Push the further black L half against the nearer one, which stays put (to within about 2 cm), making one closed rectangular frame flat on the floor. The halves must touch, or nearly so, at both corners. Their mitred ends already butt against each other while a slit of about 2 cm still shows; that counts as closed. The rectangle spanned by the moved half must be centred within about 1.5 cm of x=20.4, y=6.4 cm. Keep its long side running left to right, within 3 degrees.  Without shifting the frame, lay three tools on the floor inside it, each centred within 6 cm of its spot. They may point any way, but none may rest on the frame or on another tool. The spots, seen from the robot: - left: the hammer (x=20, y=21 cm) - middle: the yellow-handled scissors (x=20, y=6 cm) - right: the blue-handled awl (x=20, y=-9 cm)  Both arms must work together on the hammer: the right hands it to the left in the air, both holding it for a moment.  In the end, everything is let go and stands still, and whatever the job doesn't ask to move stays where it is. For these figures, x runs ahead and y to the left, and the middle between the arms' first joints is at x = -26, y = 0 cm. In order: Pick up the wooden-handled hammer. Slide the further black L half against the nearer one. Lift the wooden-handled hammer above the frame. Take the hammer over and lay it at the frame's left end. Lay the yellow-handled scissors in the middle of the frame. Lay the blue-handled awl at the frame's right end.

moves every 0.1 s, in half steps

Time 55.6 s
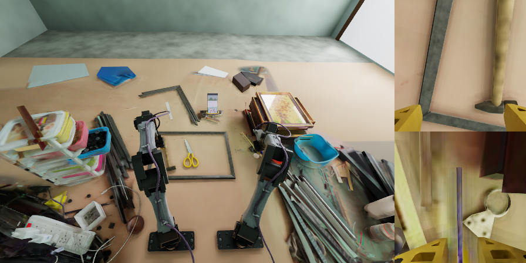C550 R608713398516590541596476515018 L446684372497599511596500528058

hold
hold
hold
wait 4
R499502498500498500482
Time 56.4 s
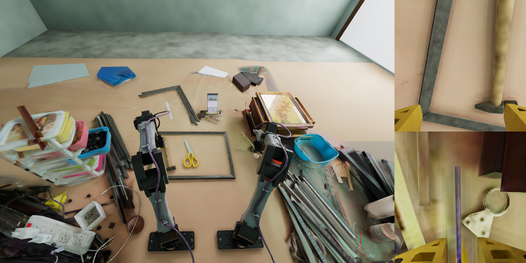C550 R608713398516590541596476515011 L446684372497599511596500528058

R499502498500498500482
R499500498500498500495
R497500497
R496500499
R496500499
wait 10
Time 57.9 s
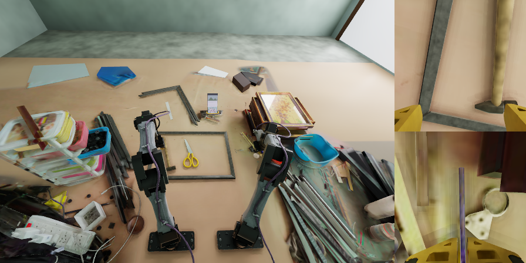C550 R608713398517590541596475515003 L446684372497599511596500528058

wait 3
R494484498
R490468497
R478436496
R466406496
R461392499
R462382508505502497497
